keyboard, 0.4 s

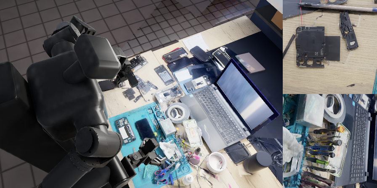R 93 1104 319, 66 60 45, 56 0 -83, 107. L -98 1172 756, -1 100 -1, -85 -1 -53, 90. Camera 1231, 0 87 50, 100 0 0

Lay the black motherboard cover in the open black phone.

L> d1 w1 x1
